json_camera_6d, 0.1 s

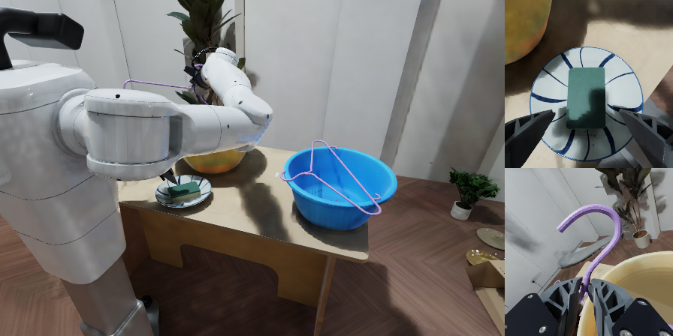R -222 -325 1085, -51 -8 86, 79 34 50, 14. L -281 33 992, 39 70 61, 40 47 -79, 78. Camera 637, 0 -86 -51
{"right": {"position": [-0.222, -0.325, 1.085], "rotation": [0.333, -0.936, 0.113, 0.793, 0.343, 0.504], "gripper": 0.014}, "left": {"position": [-0.281, 0.033, 0.992], "rotation": [0.833, -0.546, 0.095, 0.396, 0.467, -0.791], "gripper": 0.078}}

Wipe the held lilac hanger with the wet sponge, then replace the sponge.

{"right": {"position": [-0.223, -0.356, 1.067], "rotation": [0.308, -0.947, 0.094, 0.805, 0.312, 0.505], "gripper": 0.000}, "left": {"position": [-0.282, 0.033, 0.992], "rotation": [0.835, -0.542, 0.094, 0.395, 0.471, -0.789], "gripper": 0.079}}
